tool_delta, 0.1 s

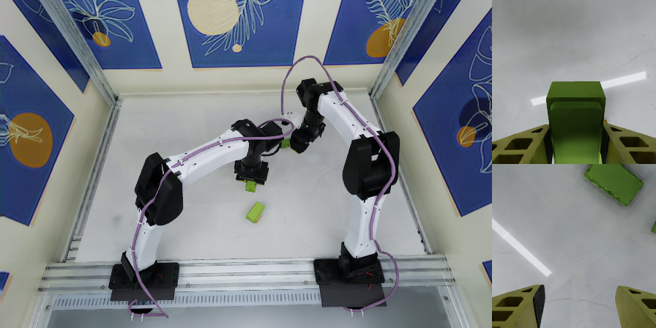R 188 740 515, -5 100 3, 66 1 75, 51. L 10 748 379, 3 100 1, 97 -3 -23, 31. Camera 851, -1 86 51, 100 1 0

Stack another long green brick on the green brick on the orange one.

R500500500500500500500 L464502481501500520487
